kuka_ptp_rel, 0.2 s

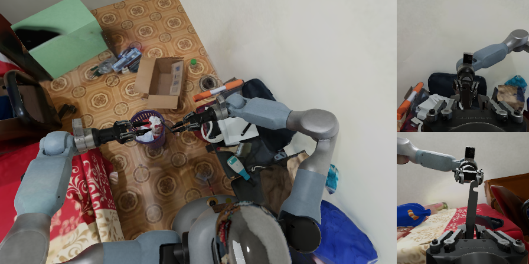R joints -137 -62 85 83 111 21 -58, 442 144 407, -25 97 2, 95 25 -17, 18. L joints 70 38 -20 -93 -115 -5 76, 438 234 489, 20 -94 -29, -93 -27 24, 33. Camera 116 87 1230, 34 -5 -94, -16 -99 0

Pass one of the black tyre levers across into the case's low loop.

R: PTP_REL {A1 -0.42, A2 0.05, A3 0.69, A4 -0.38, A5 0.16, A6 0.62, A7 -1.57}
R: GRIP(5.3)
L: PTP_REL {A1 -0.42, A2 -1.10, A3 -1.24, A4 -0.46, A5 0.17, A6 0.84, A7 -0.59}
L: GRIP(34.1)
